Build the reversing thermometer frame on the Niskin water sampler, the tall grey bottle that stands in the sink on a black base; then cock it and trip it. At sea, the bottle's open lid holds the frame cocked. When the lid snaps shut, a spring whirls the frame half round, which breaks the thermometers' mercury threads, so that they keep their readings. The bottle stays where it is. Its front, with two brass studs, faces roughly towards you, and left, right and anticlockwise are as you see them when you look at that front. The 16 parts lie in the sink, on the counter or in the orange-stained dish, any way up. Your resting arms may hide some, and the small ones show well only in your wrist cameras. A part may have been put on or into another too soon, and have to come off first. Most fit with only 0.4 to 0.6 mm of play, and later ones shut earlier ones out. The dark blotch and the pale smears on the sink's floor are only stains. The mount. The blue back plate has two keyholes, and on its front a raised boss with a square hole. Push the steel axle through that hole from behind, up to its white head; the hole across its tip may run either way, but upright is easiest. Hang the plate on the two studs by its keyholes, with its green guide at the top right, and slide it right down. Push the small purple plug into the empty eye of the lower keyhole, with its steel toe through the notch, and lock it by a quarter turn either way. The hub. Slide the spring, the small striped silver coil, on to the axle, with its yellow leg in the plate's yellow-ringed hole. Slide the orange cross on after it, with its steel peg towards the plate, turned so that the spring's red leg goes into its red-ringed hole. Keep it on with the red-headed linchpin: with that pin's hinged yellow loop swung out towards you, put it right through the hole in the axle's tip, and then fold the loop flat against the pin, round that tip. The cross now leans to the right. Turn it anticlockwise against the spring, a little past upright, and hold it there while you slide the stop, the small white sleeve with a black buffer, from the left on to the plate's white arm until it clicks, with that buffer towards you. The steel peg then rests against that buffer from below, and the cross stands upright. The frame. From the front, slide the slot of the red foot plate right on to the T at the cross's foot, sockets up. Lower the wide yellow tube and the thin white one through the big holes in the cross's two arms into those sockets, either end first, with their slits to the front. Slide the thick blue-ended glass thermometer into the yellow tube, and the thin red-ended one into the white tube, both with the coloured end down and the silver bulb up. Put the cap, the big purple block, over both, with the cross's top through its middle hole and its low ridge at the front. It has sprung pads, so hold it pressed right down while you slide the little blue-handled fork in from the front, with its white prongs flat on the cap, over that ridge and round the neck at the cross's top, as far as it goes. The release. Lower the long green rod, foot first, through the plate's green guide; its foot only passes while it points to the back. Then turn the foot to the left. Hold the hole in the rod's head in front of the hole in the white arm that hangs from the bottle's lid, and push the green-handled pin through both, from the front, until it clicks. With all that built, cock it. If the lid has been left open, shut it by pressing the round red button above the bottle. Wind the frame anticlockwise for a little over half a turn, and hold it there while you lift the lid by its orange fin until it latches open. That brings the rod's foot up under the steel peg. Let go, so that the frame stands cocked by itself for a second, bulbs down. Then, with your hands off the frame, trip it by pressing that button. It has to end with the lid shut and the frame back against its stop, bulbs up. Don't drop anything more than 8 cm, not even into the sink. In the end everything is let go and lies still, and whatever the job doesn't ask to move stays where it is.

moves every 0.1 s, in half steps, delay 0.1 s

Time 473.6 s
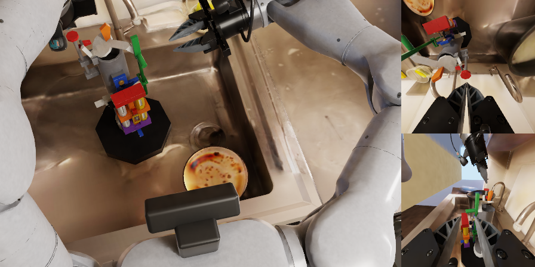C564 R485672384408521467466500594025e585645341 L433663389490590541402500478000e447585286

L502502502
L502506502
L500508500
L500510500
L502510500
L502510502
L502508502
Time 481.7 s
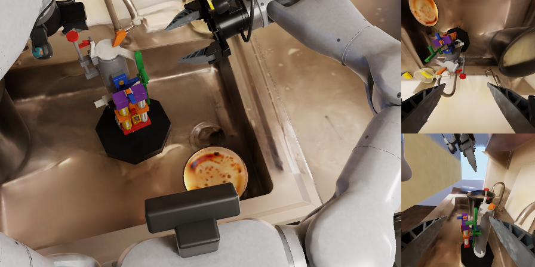C564 R485672384408521467466500594082e585645341 L433652375491591541402500478081e439582271

hold
hold
hold
hold
hold
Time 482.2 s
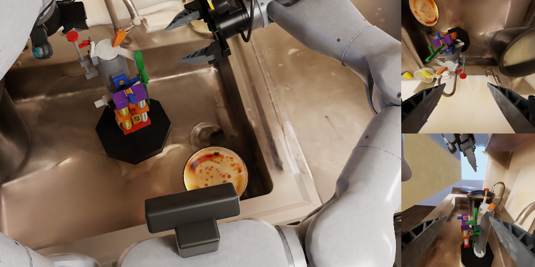C564 R485672384408521467466500594082e585645341 L433651375491591541402500478081e439582271

hold
hold
hold
hold
hold
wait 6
done
